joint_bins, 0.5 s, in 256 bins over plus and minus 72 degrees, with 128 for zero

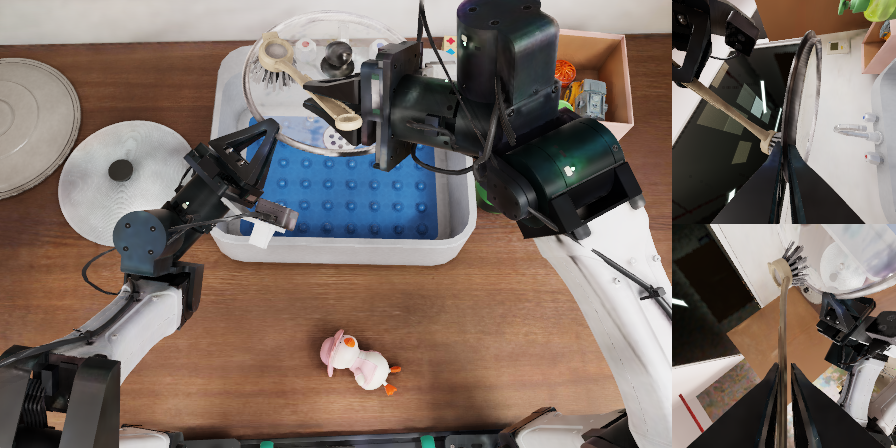R joints 27 88 106 -42 -36 111, 334 23 447, 40 86 -32, -64 1 -77, 13. L joints -10 88 34 78 37 78, 373 80 320, 62 -71 33, 24 -22 -94, 6. Camera 31 16 894, 36 -2 -93, -3 -100 1

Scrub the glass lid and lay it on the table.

93 108 114 105 89 99 0 128 128 128 128 128 128 0
